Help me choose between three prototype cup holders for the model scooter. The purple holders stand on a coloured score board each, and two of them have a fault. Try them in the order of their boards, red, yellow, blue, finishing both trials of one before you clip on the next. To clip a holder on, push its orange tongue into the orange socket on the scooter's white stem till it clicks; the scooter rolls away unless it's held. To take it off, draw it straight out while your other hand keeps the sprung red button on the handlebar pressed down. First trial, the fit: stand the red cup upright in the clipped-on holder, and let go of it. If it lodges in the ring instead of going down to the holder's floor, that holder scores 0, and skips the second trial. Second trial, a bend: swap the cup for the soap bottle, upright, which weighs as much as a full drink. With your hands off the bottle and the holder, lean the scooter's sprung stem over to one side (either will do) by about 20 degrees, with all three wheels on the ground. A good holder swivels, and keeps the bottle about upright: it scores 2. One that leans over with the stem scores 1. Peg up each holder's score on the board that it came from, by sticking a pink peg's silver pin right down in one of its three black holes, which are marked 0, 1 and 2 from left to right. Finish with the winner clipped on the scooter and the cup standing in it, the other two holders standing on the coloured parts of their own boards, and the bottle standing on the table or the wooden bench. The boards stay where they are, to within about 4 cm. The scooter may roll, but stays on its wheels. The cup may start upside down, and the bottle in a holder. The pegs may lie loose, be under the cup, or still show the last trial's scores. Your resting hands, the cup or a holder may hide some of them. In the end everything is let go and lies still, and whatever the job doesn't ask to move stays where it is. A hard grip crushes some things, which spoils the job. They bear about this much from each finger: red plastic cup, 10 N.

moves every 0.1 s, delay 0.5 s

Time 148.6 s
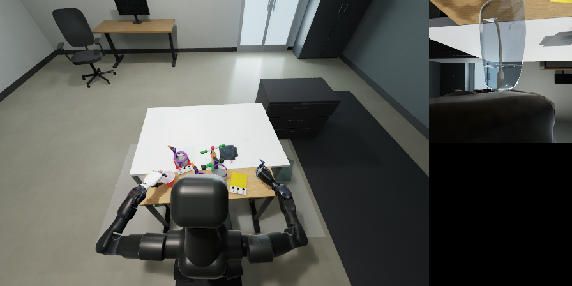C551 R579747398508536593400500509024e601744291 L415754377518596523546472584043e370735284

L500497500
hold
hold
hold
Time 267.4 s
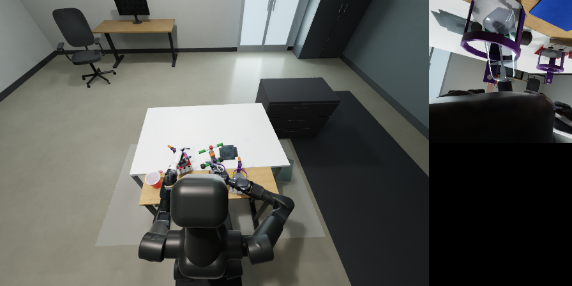C551 R496741389475543587410523463057e590729328 L452732414573554543491446583044e417758317

R496499499501499500462e499492505 L475513500497499520500
R497499499500499500481e500490505 L477514499497499521500
R499499500500499500481 L480514499497499521500
R499498501501500500481 L482514498497499520500
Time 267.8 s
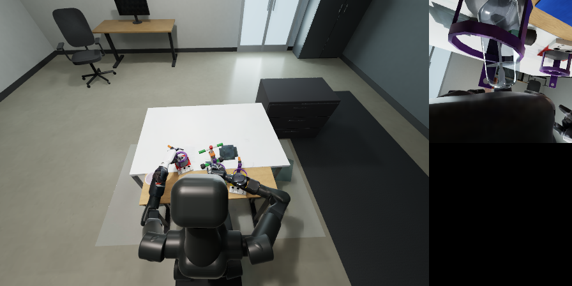C551 R496742397477542588410524464040e586726333 L441736415558571540507447585044e405753318

L484514498498498520500
L484515497498497520500
L487515496498497520500
L488516496497496519500
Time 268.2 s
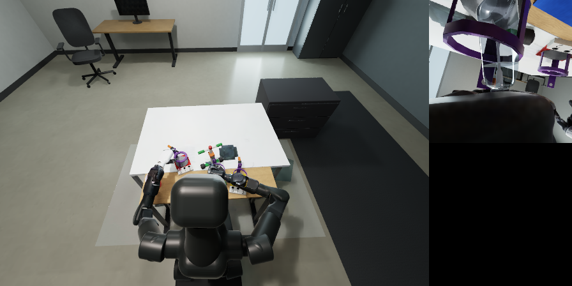C551 R494742396475542587410524463024e586725334 L432743416534586538519454587044e397748318

Re501493503 L490516496497496519500
Re501493503 L491516496498496519500
R504498501499499503490 L491515496498496519500e507507499
R508499502499500506490 L491517496498496519500e510509499
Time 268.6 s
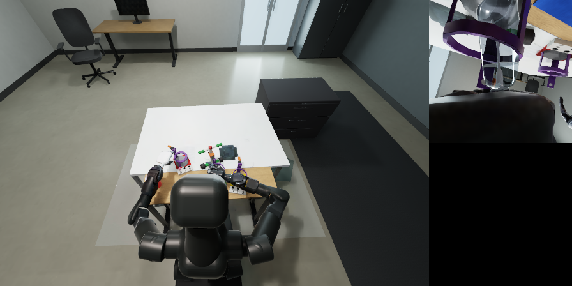C551 R494742396475542588410524463024e586724334 L424749415507593536527463589044e393745317

R510499502499500507490 L494517496498497518500
R510500501498500507490 L495521494497497518500
R510500501498500507490 L493520495497496518500
R510500501499501507490 L492520496497496518500e514512499
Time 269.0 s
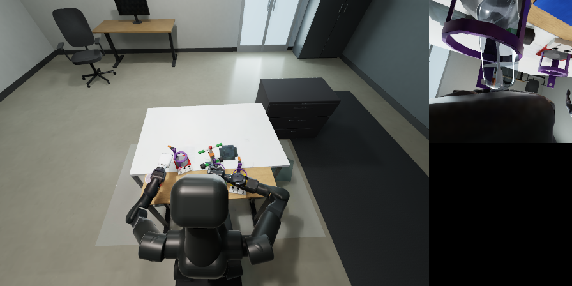C551 R494742396475541588410523463023e586724334 L418755414477592533528474592044e392744317

R510499501499501508490 L492521496497496518500e517514498
R509499501498500508490 L494523495497495517500
R509500501498500508490 L493524495496495518500
R509499501499500508490 L493523495496496518500
